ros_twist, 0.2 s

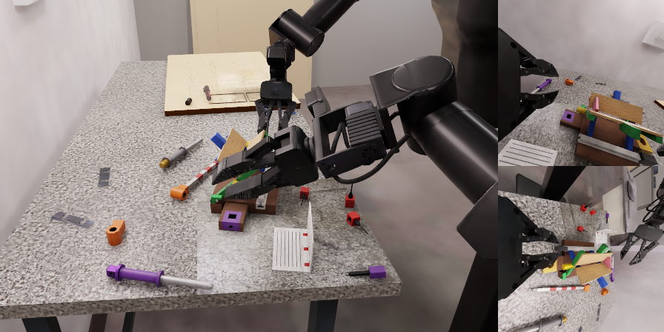R 351 -145 62, -2 71 -70, 100 3 0, 23. L 391 177 135, 87 -2 -49, -47 -31 -83, 35. Camera 242 755 499, 16 -86 -48, -98 -18 0

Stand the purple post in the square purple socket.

right_twist: {linear: {x: 0.000, y: 0.000, z: 0.000}, angular: {x: 0.00, y: 0.00, z: 0.00}}
right_gripper: {position: 0.024}
left_twist: {linear: {x: -0.003, y: 0.071, z: -0.038}, angular: {x: -0.61, y: 0.01, z: 0.36}}
left_gripper: {position: 0.037}
